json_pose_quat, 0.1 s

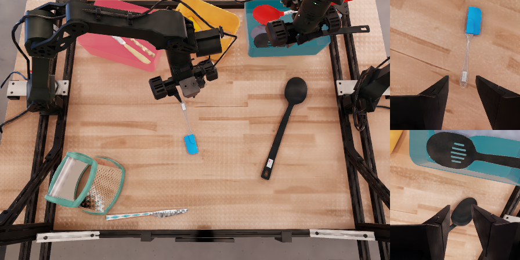R 132 -247 151, -1 -2 -100, 25 -97 1, 26. L 6 47 83, -31 -12 -94, -36 93 0, 34. Camera -300 27 831, 27 0 -96, 0 -100 0
{"right": {"position": [0.132, -0.247, 0.151], "rotation": [0.008, 0.992, 0.128, -0.006], "gripper": 0.026}, "left": {"position": [0.006, 0.047, 0.083], "rotation": [0.168, 0.180, -0.969, 0.029], "gripper": 0.034}}

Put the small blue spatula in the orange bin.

{"right": {"position": [0.132, -0.247, 0.150]}, "left": {"position": [-0.025, 0.056, 0.062], "rotation": [0.170, 0.123, -0.977, 0.020]}}
